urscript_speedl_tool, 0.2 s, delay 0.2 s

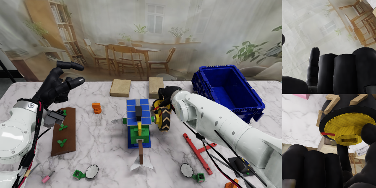R 101 642 538, -51 86 3, -21 -9 -97, 36, tips -19 -133 199, -10 -176 195, -30 -137 94, -13 -136 82, 2 -128 80. L -178 350 391, 95 -9 29, -27 17 95, 55, tips -49 132 191, -36 193 188, -29 139 86, -18 136 76, 1 130 70. Camera 715, 0 73 68, 100 0 0

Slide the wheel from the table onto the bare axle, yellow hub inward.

speedl(in_tool([-0.075, -0.022, -0.070, -0.16, -0.30, 0.07]), a=5) # right
rq_move(174) # right
set_thumb([0.000, 0.000, 0.000]) # right
set_index([0.000, 0.000, 0.000]) # right
set_middle([0.000, 0.000, 0.000]) # right
set_ring([0.000, 0.000, 0.000]) # right
set_little([0.000, 0.000, 0.000]) # right
speedl(in_tool([-0.014, -0.014, 0.022, -0.34, -0.39, 0.39]), a=5) # left
rq_move(136) # left
set_thumb([0.024, 0.024, -0.004]) # left
set_index([0.022, -0.027, -0.007]) # left
set_middle([0.000, 0.000, 0.000]) # left
set_ring([0.000, 0.000, 0.000]) # left
set_little([0.000, 0.000, 0.000]) # left
